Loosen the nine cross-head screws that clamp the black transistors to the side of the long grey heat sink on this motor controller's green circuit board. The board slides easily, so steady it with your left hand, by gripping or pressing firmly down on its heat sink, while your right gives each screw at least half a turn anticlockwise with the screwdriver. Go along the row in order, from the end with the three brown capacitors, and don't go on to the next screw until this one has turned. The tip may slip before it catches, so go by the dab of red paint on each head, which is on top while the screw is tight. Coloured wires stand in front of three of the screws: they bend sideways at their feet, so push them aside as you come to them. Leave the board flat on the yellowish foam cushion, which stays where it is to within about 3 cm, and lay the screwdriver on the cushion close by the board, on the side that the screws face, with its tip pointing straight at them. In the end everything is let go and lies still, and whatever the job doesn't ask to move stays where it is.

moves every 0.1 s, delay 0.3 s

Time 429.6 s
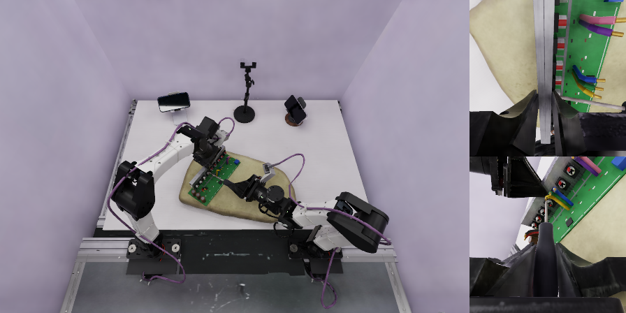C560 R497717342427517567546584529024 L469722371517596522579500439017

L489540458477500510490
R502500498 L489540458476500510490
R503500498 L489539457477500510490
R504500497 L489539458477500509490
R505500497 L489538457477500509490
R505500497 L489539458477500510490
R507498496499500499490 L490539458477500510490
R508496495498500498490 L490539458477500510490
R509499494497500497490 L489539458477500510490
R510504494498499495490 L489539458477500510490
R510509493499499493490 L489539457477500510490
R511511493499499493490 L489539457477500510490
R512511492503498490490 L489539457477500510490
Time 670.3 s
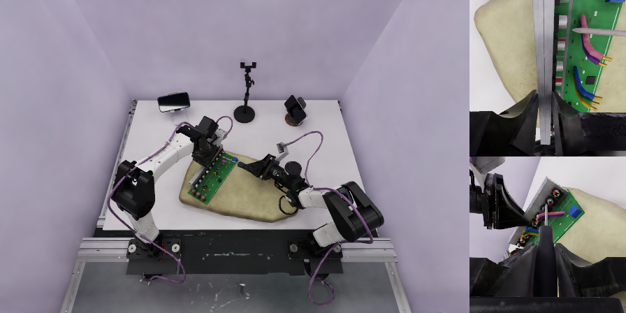C560 R512715363426515565545583532024 L468722372514596524582502443017

R495512500495500499490 L494539452475505508490
R494510499496499499490 L494539452475505508490
R494508499497499500490 L495539453475505508490
R493508500497499500490 L495539453475505508490
R492509501497499500490 L494539452475505508490
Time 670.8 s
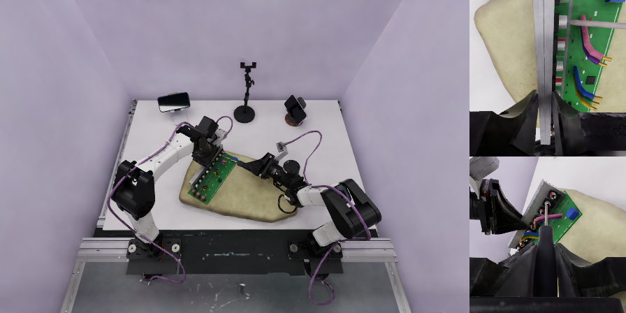C560 R512716364427517566545584529024 L468722372514596524582502443017

R500500500500500500490 L494539452475505508490
L495539452475505508490
L495539452475505507490
L495539452475505508490
R503499498 L495539452475505508490
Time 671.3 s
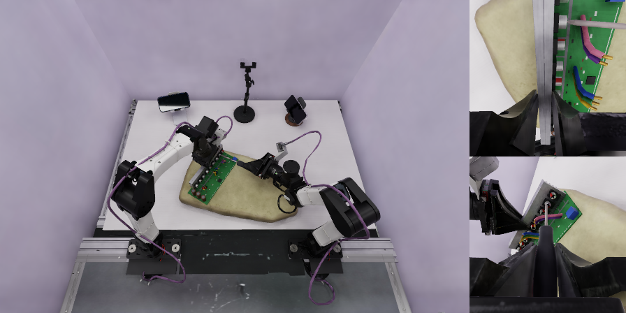C560 R511717364426516566545585529024 L468722372514596524582502443017

R506498497 L495538453475505507490
R506498497 L495539452475505508490
R506499495501498498490 L495539452475505508490
R507502494502498497490 L495539452475505508490
R508506492505496493490 L495539452475505508490
R507507489509494490490 L495540452475505508490
R505511487513492487490 L495539452475505508490
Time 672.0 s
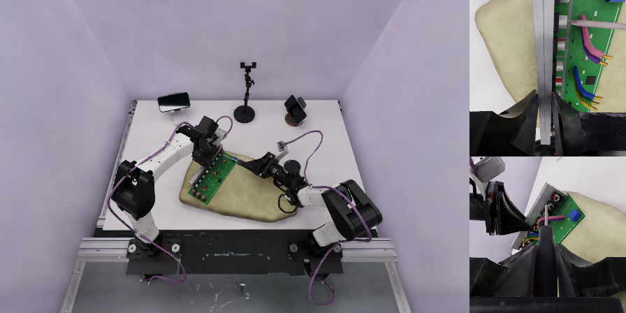C560 R512715365427515567545584531024 L468722372514596524582502443017

R503516486515491485490 L495540452475505508490
R503518486512492487490 L495539452475505507490
R502515487519491483490 L495539452475505508490
R501512489527489480490 L495539452475505507490
R501511489534487476490 L495538453475505507490
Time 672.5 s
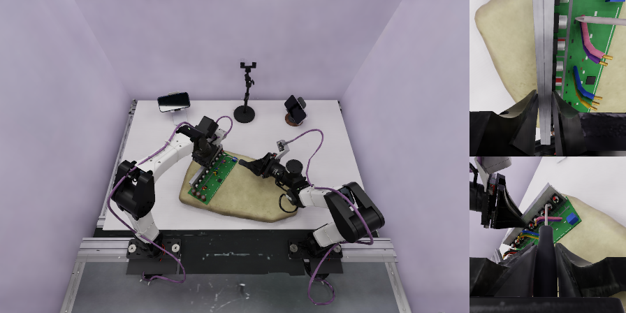C560 R513715364425513565552572546024 L468722372514596524582502443017

R501510489538485474490 L495539452475505508490
R499511487535486476490 L496538453475505507490
R497512485531487478490 L495539452475505507490
R498513486508493492490 L495539452475505508490
R498514487486499505490 L495539452475505508490
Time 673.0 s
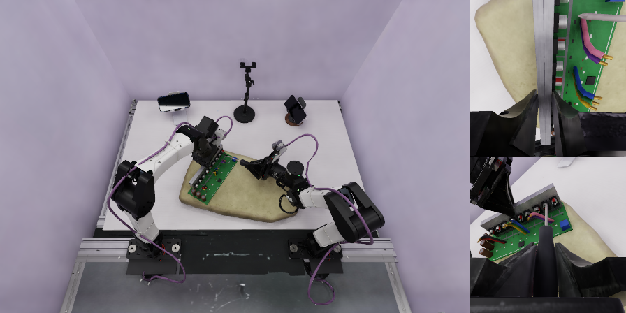C560 R514714365421508560559536572024 L468722372514596524582502443017

R500514489469505515490 L495538453475505507490
R501515491459508521490 L495539452475505507490
R502516492454510524490 L495539452475505508490
R503517493450512526490 L495539452475505507490
R503517496454512522490 L495538453475505507490
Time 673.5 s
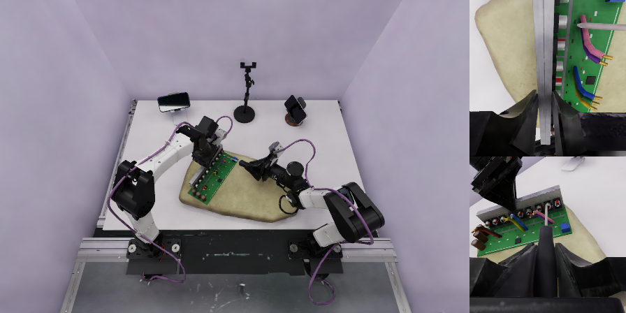C560 R513714364420507559557541572024 L468722372514596524582502443017

R503518499459511519490 L495539452475505507490
R502516501471508512490 L496538453475505507490
R500513502481505507490 L495539453475505507490
R498512503488503503490 L495538453475505507490
R497512502492501501490 L495539452475505508490
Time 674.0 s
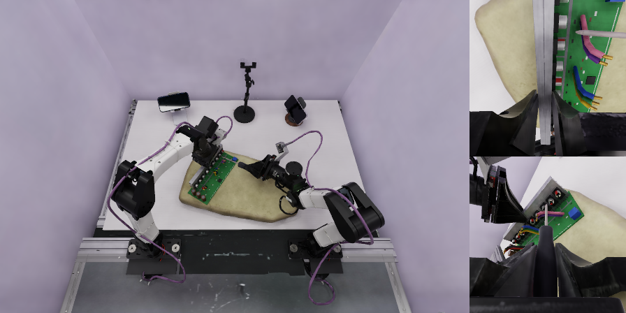C560 R513715362425515564547580537024 L468722372514596524582502443017

R497512501494501500490 L495539452475505507490
R496512500495500500490 L495539452475505507490
R495510500496500500490 L495539452475505507490
R494508500496499500490 L496538453475505507490
R494505500 L495538453475505507490
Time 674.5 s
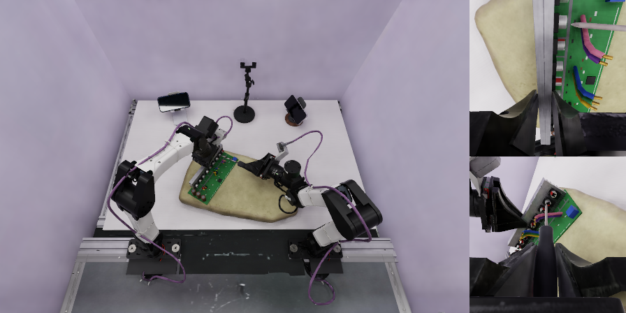C560 R512717364426517565546584530024 L468722372514596524582502443017

R494505500 L495538453475505507490
R493507499 L495539452475505508490
R493509499 L495539452475505508490
R494507499 L495539452475505507490
R493507499 L495539452475505508490
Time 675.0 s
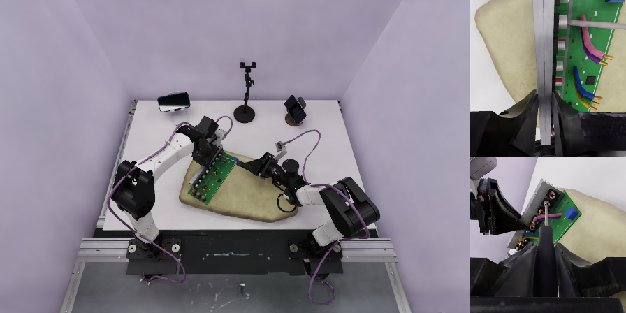C560 R511717365426518565546584529024 L468722372514596524582502443017

R492507500 L495539452475505507490
R491507501 L495538453475505507490
R500500500500500500490 L495539452475505507490
L496538453475506507490
L496539452475506507490
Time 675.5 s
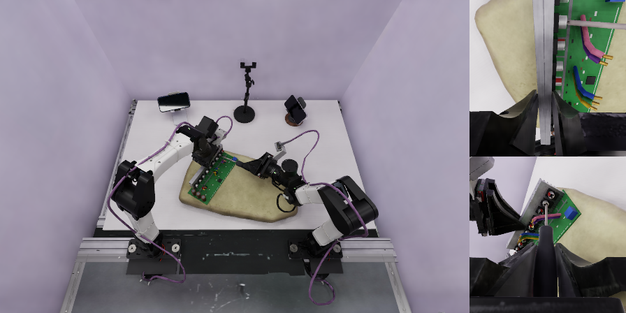C560 R510718365426518565545584528024 L467722372514596524583502444017

L496538452475506507490
R498501499503499498490 L495539452475506508490
R496502499507498497490 L496538453475506507490
R495502500518495490490 L495539452475506507490
R495502500527492484490 L495539452475506508490
R496501499535490480490 L495539452475506508490
R497501498539489477490 L496538452475506507490
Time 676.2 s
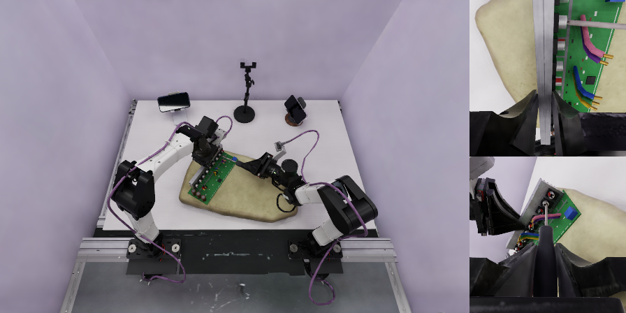C560 R510718365426517565547582532024 L467722372514596524583502444017

R499501496541488476490 L495539452475506507490
R500502495542488475490 L495539452475506507490
R500503495542488475490 L496539452475506507490
R499503496543488475490 L496538452475506507490
R499504496543488475490 L496538452475506507490
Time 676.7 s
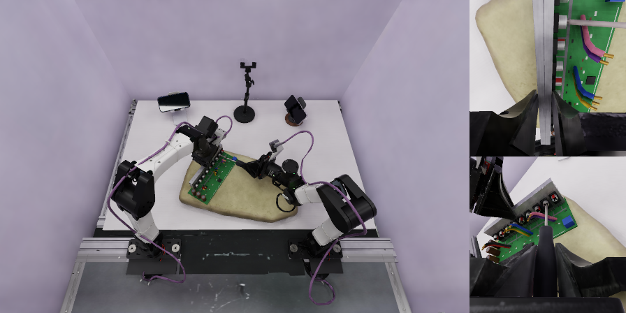C560 R511718366421511560557549566024 L467722372514596524583502444017

R498504497543488475490 L496538452475506507490
R498505497543489475490 L496538452475506507490
R498505497543489475490 L496538452475506507490
R498505498543489475490 L496538452475506507490
R499505498543489475490 L496539452475506507490
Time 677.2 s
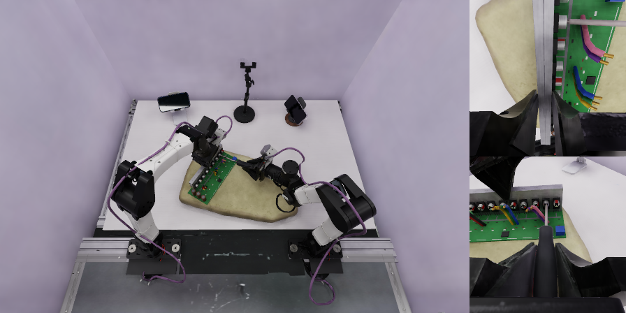C560 R511717366415508552552497586024 L467722372514596524583502444017

R499505499543489475490 L496539452475506507490
R499505499543489475490 L496538452475506507490
R499505500543489475490 L496538452475506507490
R499505500543490475490 L496538452475506507490
R499505501543489475490 L496539452475506507490
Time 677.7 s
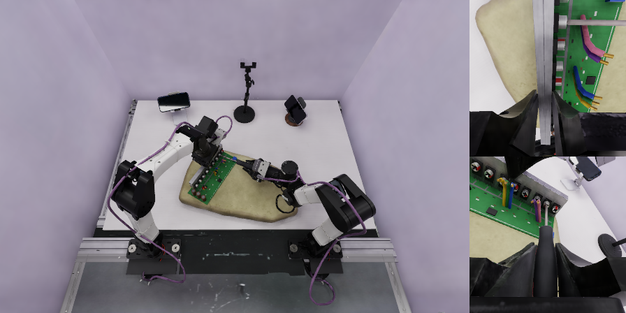C560 R510717367410510543531445578024 L467722372514596524583502444017

R499505501543490474490 L496539452475506507490
R500504501543490474490 L496538452475506507490
R501503502542490474490 L496538452475506507490
R500503502542489475490 L496538452475506507490
R499503503541489475490 L496538452475506507490
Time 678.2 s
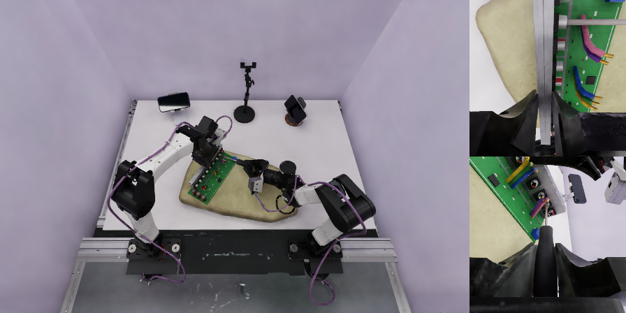C560 R510717367408516536501410544024 L467722372514596524583502444017

R499502503530492482490 L496538452475506507490
R499501503519495488490 L496539452475506507490
R499500503510497493490 L496539452475506507490
R500500503505498496490 L496539452475506507490
R500500500500500500490 L496538452475506507490
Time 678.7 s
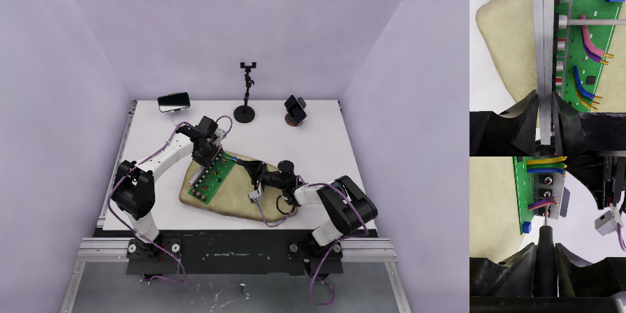C560 R510717366409524534476403504024 L467722372514596524583502444017

R500500500500500500490 L496538452475506507490
L496538452475506507490
L496538452475506507490
L496538452475506507490
L496539452475506507490
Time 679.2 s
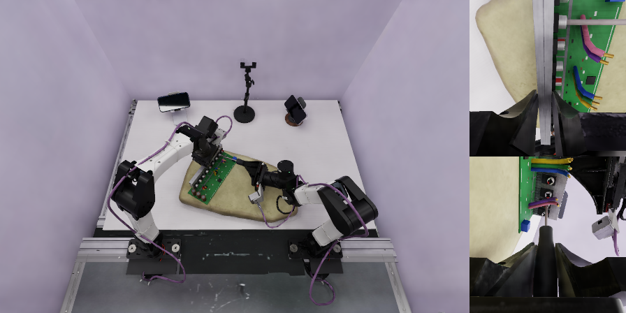C560 R510717366409525533473404501024 L467722372514596524583502444017

L496539452475506507490
L496539452475506507490
L496538452475506507490
L496538452475506507490
L496538452475506507490
L496538452475506507490
R502498499495501501490 L496538452475506507490
R504496498490501503490 L496538452475506507490
R504495498488502503490 L496539452475506507490
R507495496490501503490 L496539452475506507490
R508496494492501503490 L496539452475506507490
R500500500500500500490 L496538452475506507490
R500500500500500500490 L495539453475505508490
L495539453475505508490
L495539453475505508490
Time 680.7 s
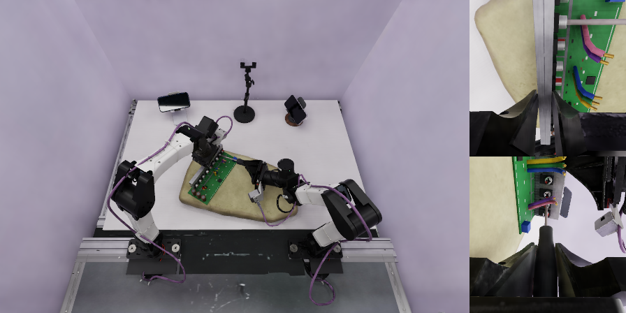C560 R510716366409527533475404510024 L468722372514596524582502443017

R504499500496501503490 L494539452475505508490
R506498499491502506490 L494539452475505508490
R505498499491501506490 L494539452475505508490
R508497497492501505490 L494539452475505508490
R510497495494500504490 L494539452475505508490
R511497494496501503490 L494539452475505508490
R511499492496501503490 L495539453475505508490
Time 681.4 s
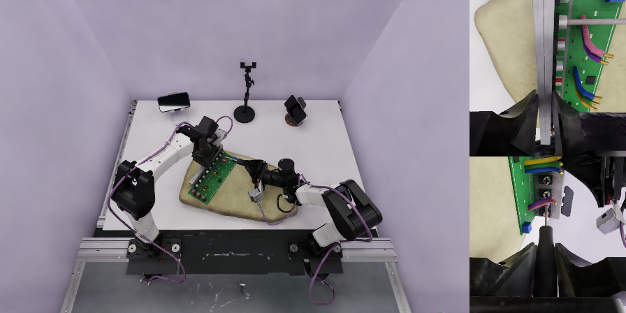C560 R511716366409525533479404516024 L468722372514596524582502443017

R511502491496501502490 L495539453475505508490
R511506491495500502490 L495539453475505508490
R510511488488501505490 L494539452475505508490
R508517484481502507490 L494539452475505508490
R506517483480501507490 L494539452475505508490
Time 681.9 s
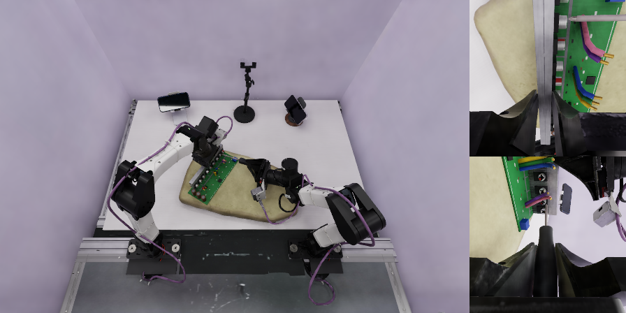C560 R513713367409523534483403517024 L468722372514596524582502443017

R504513486473503512490 L494540452475505508490
R503509488466505517490 L494539452475505508490
R503508489459508521490 L494539452475505508490
R503510489455509523490 L495538453475505508490
R503513493460507520490 L495539453475505508490
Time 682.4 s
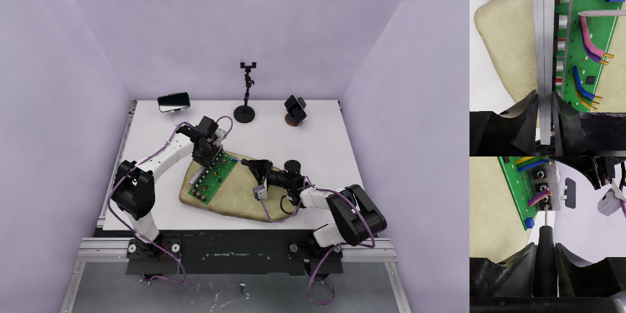C560 R515714366409519536494407536024 L468722372514596524582502443017

R504515497467506516490 L494539453475505508490
R505517500472505512490 L494539452475505508490
R504515499478504509490 L494539452475505508490
R504512500481503509490 L494540452475505508490
R504511502482503508490 L494539452475505508490
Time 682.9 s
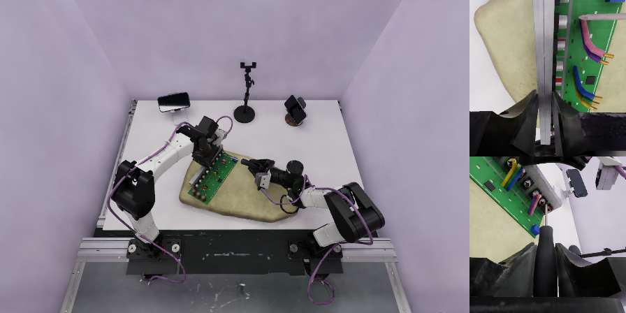C560 R515715366409512539519428567024 L468722372514596524582502443017

R504511505481504508490 L494539452475505508490
R503509504483503507490 L495538453475505508490
R502506503474506513490 L495539453475505508490
R503506502463509520490 L494539452475505508490
R503507501453512525490 L494539452475505508490
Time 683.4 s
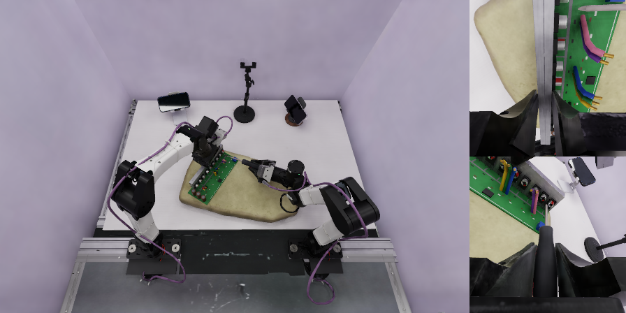C560 R516717367409510541529443577024 L468722372514596524582502443017

R503507501448513528490 L494539452475505508490
R504506501446514530490 L494539453475505508490
R504506502445515531490 L494539452475505508490
R504506502444515531490 L494539452475505508490
R504507502444515531490 L494539452475505508490
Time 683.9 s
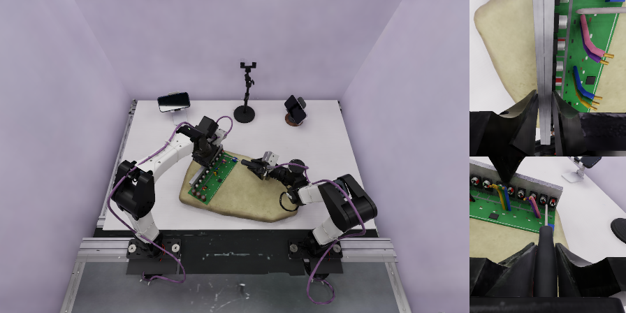C560 R516717367413507548548491588024 L468722372514596524582502443017

R504507502451513528490 L494539453475505508490
R504509502457512523490 L494539453475505508490
R504511502462510519490 L494539453475505508490
R504512502465509517490 L494539452475505508490
R503513504466510515490 L494539452475505508490
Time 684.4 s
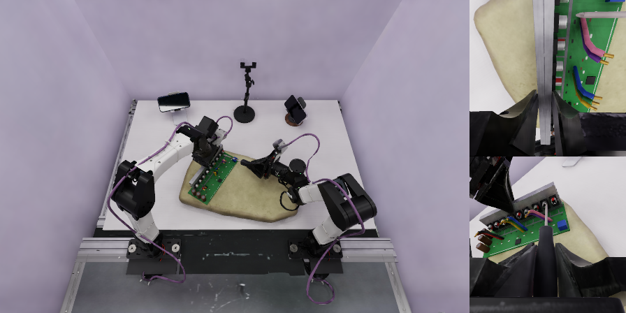C560 R515716367419507558552554567024 L468722372514596524582502443017

R502514506467512514490 L494539452475505508490
R500514507474509509490 L494539452475505508490
R499514506482506505490 L494539452475505508490
R497513504488503502490 L494539453475505508490
R496514502491502501490 L495539453475505508490
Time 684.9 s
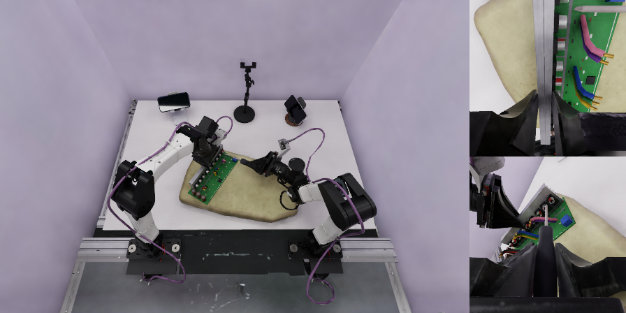C560 R515717368424512564545581538024 L468722372514596524582502443017

R495515500493501500490 L495539453475505508490
R500500500500500500490 L494539452475505508490
L494539452475505508490
L494539452475505508490
L494539452475505508490
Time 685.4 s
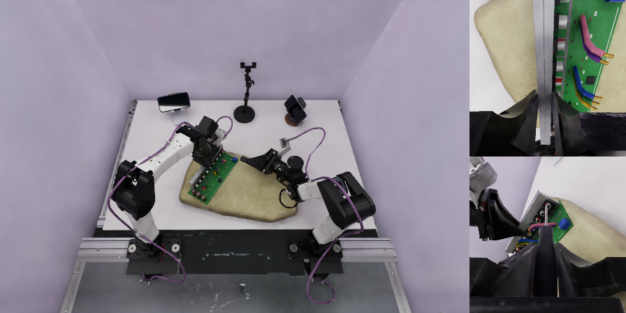C560 R515717370426514566544584532024 L468722372514596524582502443017

R502499497499499499490 L494539452475505508490
R504497497498499498490 L494539452475505508490
R505496497498499498490 L494539453475505508490
R504497496500498497490 L495539453475505508490
R505500495502498496490 L494539452475505508490
R506505493505496493490 L494539452475505508490
R506506490509494490490 L494539452475505508490
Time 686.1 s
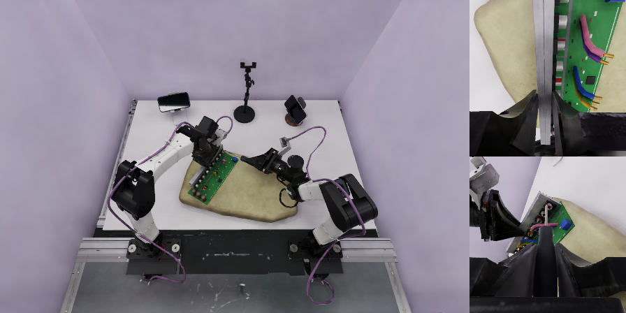C560 R515715370426514566545583533024 L468722372514596524582502443017

R503508489511493489490 L494539453475505508490
R501512487511493489490 L494539452475505508490
R499516486510493489490 L494539452475505508490
R499517486509494490490 L494539452475505508490
R499514488517492486490 L495539453475505508490
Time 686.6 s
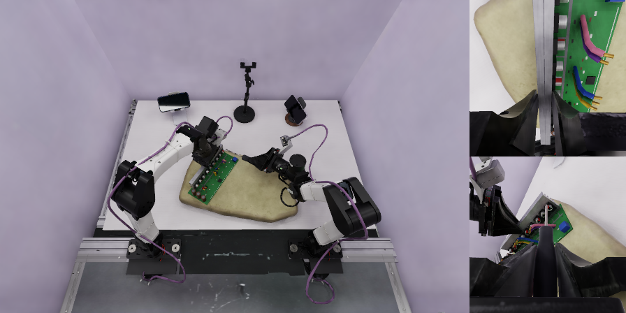C560 R517714370425513565550575544024 L468722372514596524582502443017

R499512489525489482490 L495539453475505508490
R498511488531487478490 L494539452475505508490
R497512488535486476490 L494539452475505508490
R496513485532486477490 L494539452475505508490
R494512484529486480490 L494539453475505508490
